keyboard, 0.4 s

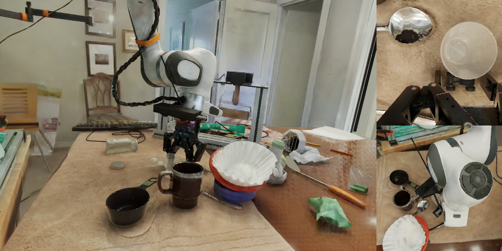R -11 282 658, -15 97 -18, -82 -2 57, 56. Camera 295, 2 22 97, 100 -7 0

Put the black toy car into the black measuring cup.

> x4
